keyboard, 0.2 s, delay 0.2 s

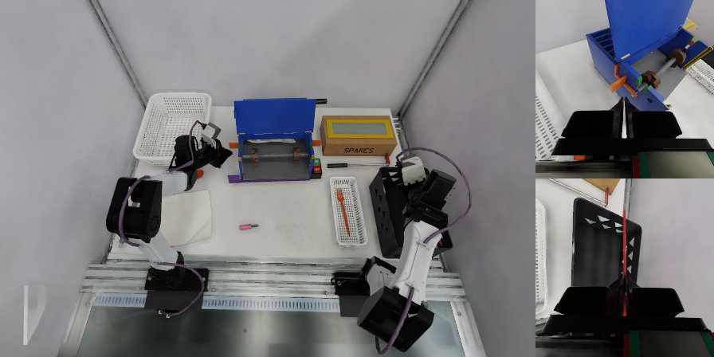R 469 772 396, 35 60 72, 82 -56 7, 4. L -148 835 608, 66 27 70, 75 -18 -64, 0. Camera 960, 0 86 51, 100 0 0

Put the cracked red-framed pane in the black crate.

R> d3 f21 s1 x4
